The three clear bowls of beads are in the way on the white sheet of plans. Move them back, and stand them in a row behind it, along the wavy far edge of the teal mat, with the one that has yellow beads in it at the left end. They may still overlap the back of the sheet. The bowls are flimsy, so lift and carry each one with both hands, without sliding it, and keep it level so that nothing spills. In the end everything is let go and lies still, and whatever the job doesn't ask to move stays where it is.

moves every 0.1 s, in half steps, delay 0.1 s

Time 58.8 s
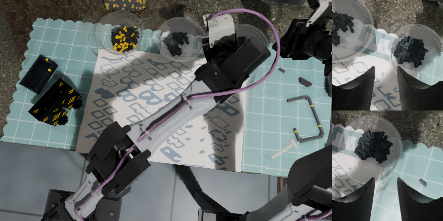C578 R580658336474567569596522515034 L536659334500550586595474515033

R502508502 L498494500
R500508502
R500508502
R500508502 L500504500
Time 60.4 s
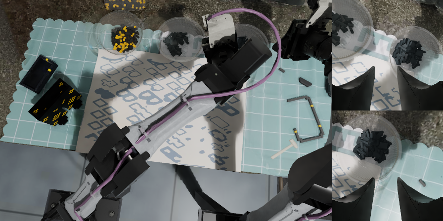C578 R580659336473567569596522516034 L536658334499549587595472516033

hold
hold
hold
hold
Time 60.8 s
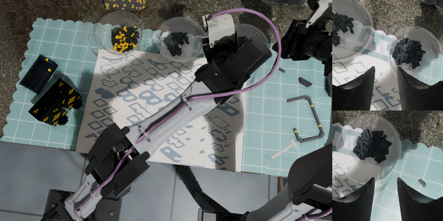C578 R580659336473567569596522516034 L536658334499549587595472516033

hold
hold
hold
hold
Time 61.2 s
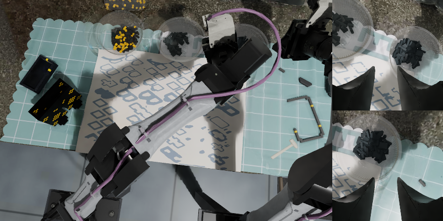C578 R580659336473567569596522516034 L536658334499549587595472516033

done
